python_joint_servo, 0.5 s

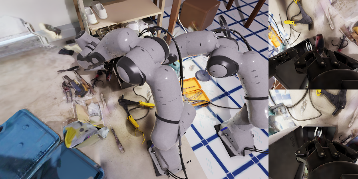R joints 46 42 3 -78 -12 126 46, 531 317 155, 17 0 -98, -13 99 -2, 30. L joints 34 23 -4 -105 -16 116 59, 539 472 166, -3 -33 -94, 36 87 -32, 40. Camera -261 474 1056, 57 -13 -81, -23 -97 0
right.servo_j([0.797, 0.730, 0.054, -1.369, -0.212, 2.207, 0.798])
right.gripper.move(0.030)
left.servo_j([0.587, 0.410, -0.067, -1.824, -0.273, 2.018, 1.024])
left.gripper.move(0.040)

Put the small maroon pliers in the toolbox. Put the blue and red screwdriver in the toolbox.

right.servo_j([0.825, 0.442, 0.056, -1.830, -0.248, 2.388, 0.899])
left.servo_j([0.521, 0.334, -0.091, -1.960, -0.376, 2.130, 0.753])
left.gripper.move(0.000)
